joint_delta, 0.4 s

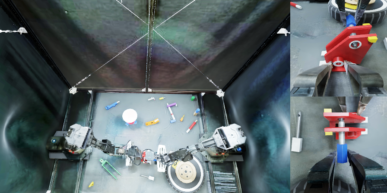R joints 16 7 27 -14 34 31, -93 -58 65, 2 39 -92, 100 -6 -1, 18. L joints -12 20 51 -13 -43 6, -63 28 22, -5 -88 -48, -100 6 0, 21. Camera -213 27 1238, 44 -1 -90, 1 -100 2

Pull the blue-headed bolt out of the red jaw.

R508476534491491517482 L500500500500500500479
